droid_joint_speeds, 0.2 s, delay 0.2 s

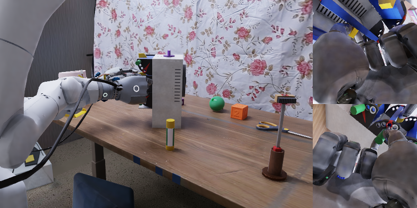R joints -84 -8 -42 -127 -23 -26 -46, 429 2 189, 73 62 -28, -57 79 25, 12, tips -53 -158 226, -52 -177 226, -25 -142 131, -7 -151 124, 12 -154 121. L joints 76 -2 6 -101 24 -23 13, 517 83 198, 59 -81 -5, 81 59 -1, 8, tips -49 156 223, -50 173 224, -20 145 129, -1 149 124, 18 154 119. Camera -250 -674 394, 72 63 -28, 66 -75 0

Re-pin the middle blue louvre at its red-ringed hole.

[-0.04, -0.02, -0.01, 0.01, -0.01, 0.04, -0.03, 1.00, 0.000, 0.000, 0.000, 0.000, 0.000, 0.000, 0.000, 0.000, 0.000, 0.000, 0.000, 0.000, 0.000, 0.000, 0.000, 0.00, 0.00, 0.00, 0.00, 0.00, 0.00, 0.00, 1.00, 0.000, 0.000, 0.000, 0.000, 0.000, 0.000, 0.000, 0.000, 0.000, 0.000, 0.000, 0.000, 0.000, 0.000, 0.000]
